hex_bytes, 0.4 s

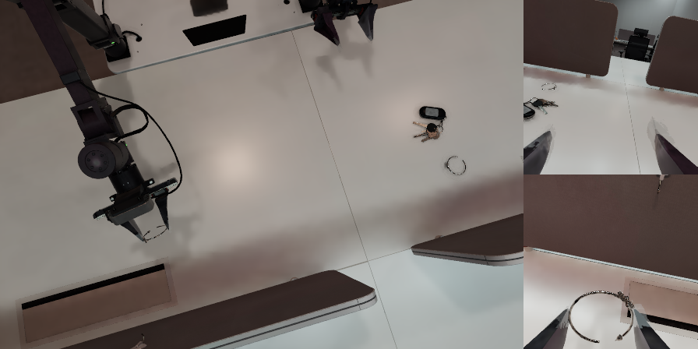R -229 659 10, 37 40 -84, -90 -9 -44, 53. L 224 669 468, 30 1 -95, -94 -18 -29, 88. Camera 829, 0 98 19, 100 0 0

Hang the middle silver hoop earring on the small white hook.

8E79319B376D96B885754800800800800800800000
